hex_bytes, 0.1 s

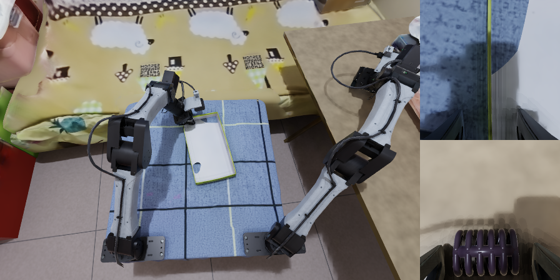R 569 595 532, 26 70 66, 93 0 -37, 70. L -67 783 487, 48 87 10, 25 -3 -97, 41. Camera 865, 1 90 44, 100 -2 0

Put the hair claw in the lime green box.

80080080080080080060B8008008008017F380234A
